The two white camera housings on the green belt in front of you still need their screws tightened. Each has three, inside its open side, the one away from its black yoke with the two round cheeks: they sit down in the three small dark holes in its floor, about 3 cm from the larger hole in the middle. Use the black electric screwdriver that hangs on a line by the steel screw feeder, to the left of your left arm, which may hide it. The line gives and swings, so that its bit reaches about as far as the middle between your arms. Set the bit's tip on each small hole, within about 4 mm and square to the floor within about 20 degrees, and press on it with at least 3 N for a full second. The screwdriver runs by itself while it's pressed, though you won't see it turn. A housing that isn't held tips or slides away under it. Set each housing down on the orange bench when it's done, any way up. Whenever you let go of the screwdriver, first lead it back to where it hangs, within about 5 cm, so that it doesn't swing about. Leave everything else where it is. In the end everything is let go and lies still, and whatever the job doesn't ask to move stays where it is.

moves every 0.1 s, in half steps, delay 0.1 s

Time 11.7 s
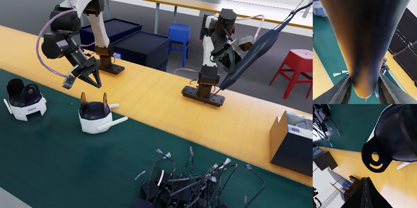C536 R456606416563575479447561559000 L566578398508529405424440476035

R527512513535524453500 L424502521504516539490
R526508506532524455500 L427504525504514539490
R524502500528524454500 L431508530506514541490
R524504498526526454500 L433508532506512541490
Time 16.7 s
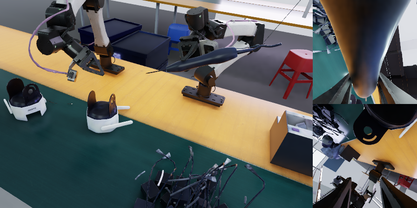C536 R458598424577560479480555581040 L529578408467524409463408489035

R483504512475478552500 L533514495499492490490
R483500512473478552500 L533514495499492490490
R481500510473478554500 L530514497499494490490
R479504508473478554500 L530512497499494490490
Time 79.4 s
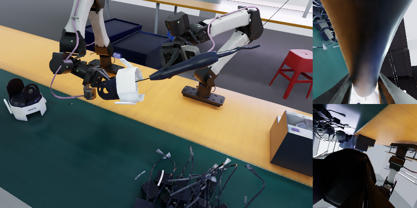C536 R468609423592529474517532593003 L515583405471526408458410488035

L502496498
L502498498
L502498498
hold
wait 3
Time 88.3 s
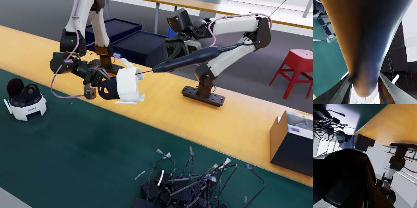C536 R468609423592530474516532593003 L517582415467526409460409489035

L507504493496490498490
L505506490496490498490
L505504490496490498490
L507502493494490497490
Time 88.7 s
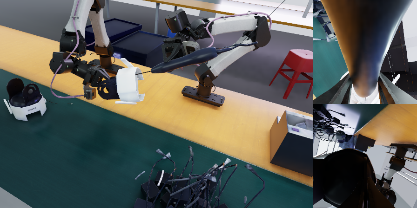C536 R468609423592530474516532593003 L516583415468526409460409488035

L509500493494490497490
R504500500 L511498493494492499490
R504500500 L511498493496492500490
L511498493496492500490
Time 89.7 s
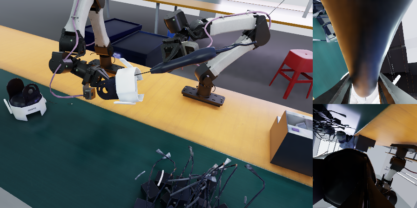C536 R468609423592530473517532593003 L516583415469525408460409489035

L508502497
L506502497
L506500499
L504500498
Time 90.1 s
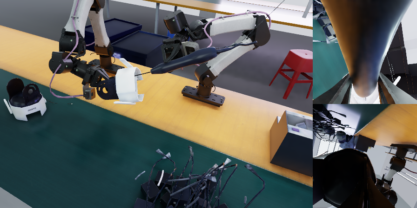C536 R468609423592530473517532593003 L516583415470524408460409489035

L504500498
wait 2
L498506500
L496508498
L496508498
L496506500
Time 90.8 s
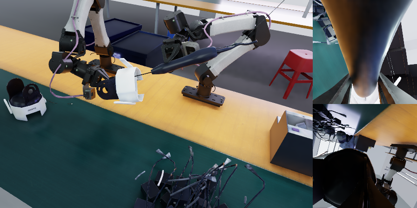C536 R468609423592530473517533593003 L516583414471524407459409489035

L494504499
L494502501
L494502501
L494502501
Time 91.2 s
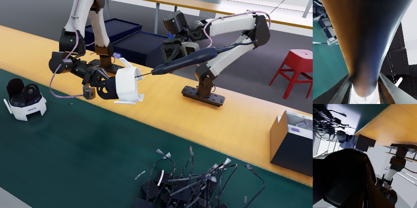C536 R468609423592530473517533593003 L516583414472524407459409489035

L496502500
hold
hold
hold
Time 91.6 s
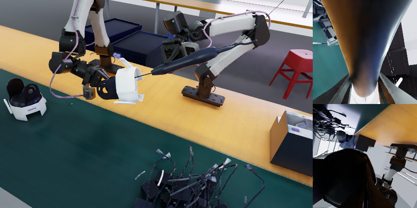C536 R468609423592529473517532593003 L516584414472524407459410489035

hold
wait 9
L492502503
L487502505
L487502507
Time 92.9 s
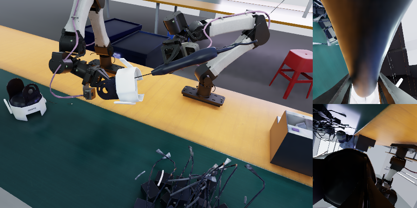C536 R468609423592529473517532593003 L516584414472524407459410489035

L489500505
L493496505
L493496505
L495496506
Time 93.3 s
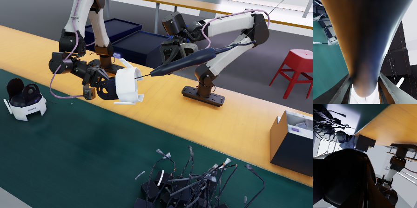C536 R468609423592529473517532593003 L516585414472524407458410489035

L493496505
L493496505
L495496506
L493496505
L495494506
L495490508
L495490508
L495490508
L495490506
L495490506
L495490506
L495490506
L495490506
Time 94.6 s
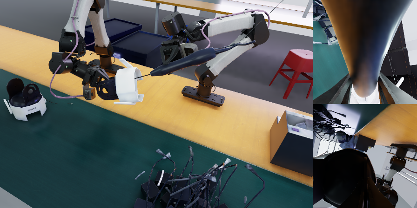C536 R468609423592529473517532593003 L516585414472524407458410489035

L495490506
L487492507
L479492508
L475494508
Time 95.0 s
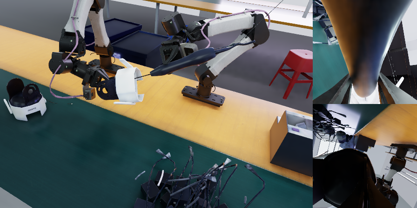C536 R467609422592529473517532593003 L515585414473524407458410489035

L477494508
R506500503 L477496510501504506490
R508498503 L473496512503506506490
R508498503 L467496511503506506490
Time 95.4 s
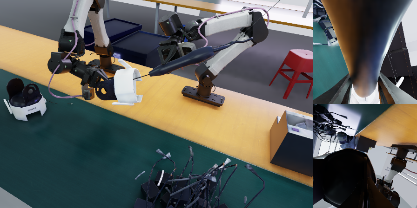C536 R467609422591530472518532593003 L514585414475523406457411489035

R508496503 L463496513503506508490
R510496503 L465496513505508509490
R512494505 L469496513505510511490
R512494505498496496498 L471496513507510511490
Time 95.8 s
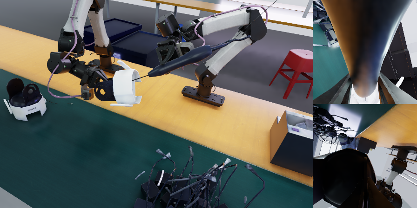C536 R466610422591531471518532593003 L513585414478523405455411489035

R514494505498496496498 L471494513507512513490
R514494505498496496498 L471494513507512513490
R512494505498496496498 L471494513507512511490
R512494505498496496498 L471494513507512511490
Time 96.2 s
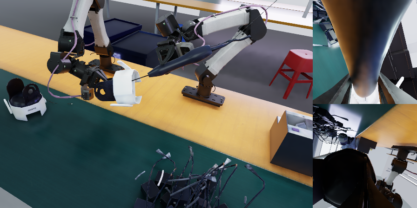C536 R466610422591531471519532593003 L513585414478523405455411489035

R512494505498496496498 L471494513507512511490
R512494505498496496498 L483494510507512511490
R512494505498496496498 L493492507507512511490
R512492505498496496498 L499494506507512511490
R510494505 L502496504507512509490
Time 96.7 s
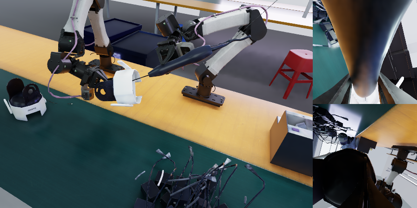C536 R466610422591531471518532593003 L514585414478523405455411489035

R505498507 L502500502505512509490
R500500504 L502502500505510507490
R496502504 L504504500504508504490
R492500499 L504502498504508502490
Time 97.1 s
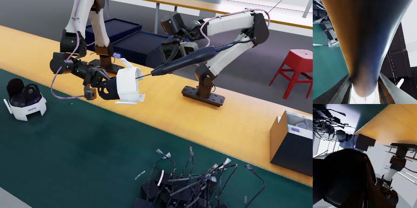C536 R469609423592528474516532593003 L516584414475523406458410489035

R490502499 L504502498502506502490
R490502497
R490504497
R490504497
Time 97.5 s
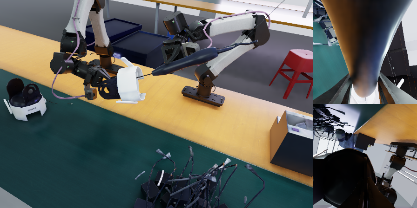C536 R469609423593528474516532593003 L517584414473524407459410489035

R490504497
R492502497
R496502498
R496502498
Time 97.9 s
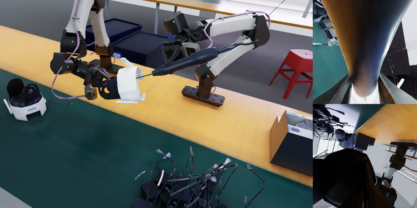C536 R469609423593528475516531594003 L517584414472524407458410489035

R496502498
R496502498
R496502498 L498498504
L497498506
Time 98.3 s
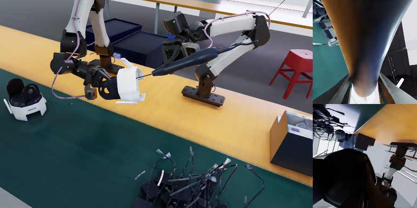C536 R469609423593528474516531594003 L517584414472524407458410489035

L497498506
L497498506
L498498504
hold
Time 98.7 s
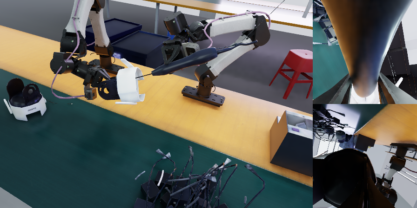C536 R468609423592529474517531593003 L517584414471524407458410489035

L500498504
L502496502
L504496500
L504494498
L502494498
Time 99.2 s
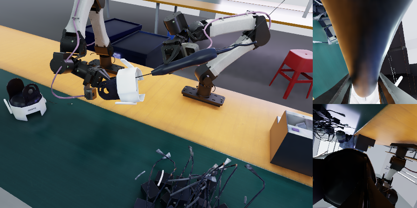C536 R468609423592529474517531593003 L516584415471524408459410489035

L502492498
L502492498
L502492498
L502492498
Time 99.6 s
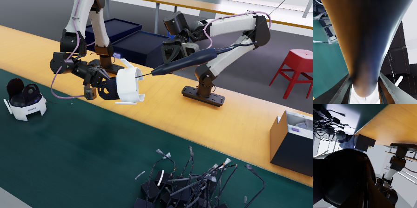C536 R468609423592529474517532593003 L516584415471525408459410489035

L502494498
L502494498
L504498498
L504498498
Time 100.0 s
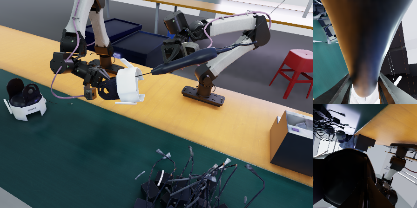C536 R468609423592529474517532593003 L516584415470525408459409489035

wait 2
L496500498
L490502497
L488500499
L490500499
L492498499
L494498501
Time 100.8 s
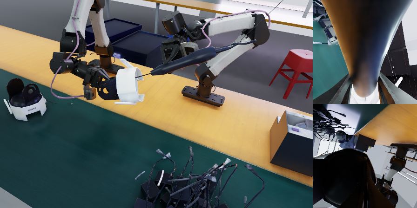C536 R468609423592529473517532593003 L516584414472524407458410489035

L494498501
L494498501
L494498501
L494498501
L494500501
L494500501
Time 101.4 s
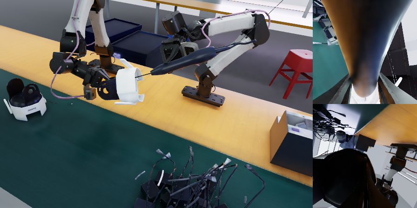C536 R468609423592529473517532593003 L516584414473524407459410489035

L494500501
L496500502
L496502502
L488504503
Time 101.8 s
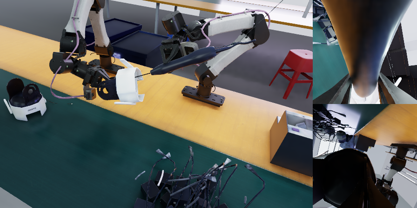C536 R468609423592529473517532593003 L516583414473523407459409489035

L479506506
L475508508
L479508506
R506498503 L479510508504504502490
R508498503 L475512510506506503490
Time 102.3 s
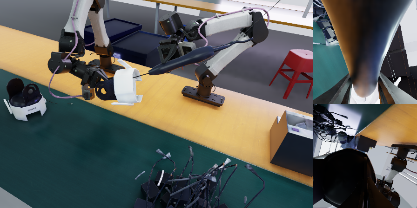C536 R466609422591530472518532593003 L514584414475522406458410490035

R508496503 L471512511506506503490
R510496503 L467514511506508503490
R512494503 L471512511506510505490
R514494505500494496498 L473512512508510505490
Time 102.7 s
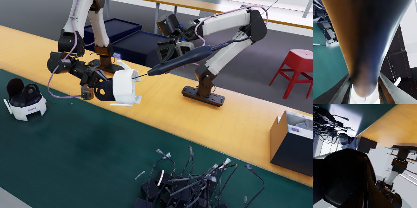C536 R466610422591531471519532593003 L513584414477521405457410490035

R516492505500494496498 L475510512507512507490
R516492505498494496498 L475510512507512507490
R516492505498494496498 L475510512508512505490
R516492505498494496498 L475510512508512505490
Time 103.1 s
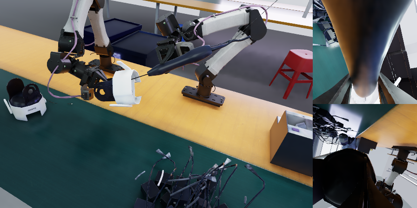C536 R466610422590531471519532593003 L513584414478521405457410490035

R514492505498494496498 L475510512507512507490
R514492505498494496498 L475510512510512505490
R514492505498494496498 L487508509510512505490
R514492505498494496498 L497504508508512505490
R514492505498494496498 L505504507508514505490
R514492505498494496498 L508506505508514503490
R508494503 L508512503508512501490
R500496500 L508518501508510499490
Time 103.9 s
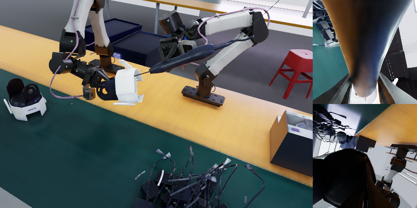C536 R467610423591530473517532593003 L515582414476521405459409491035

R494498495 L508522501509508495490
R494498495 L512524499509508495490
R493500493 L514526499507508493490
R491502493 L512528501505506490490
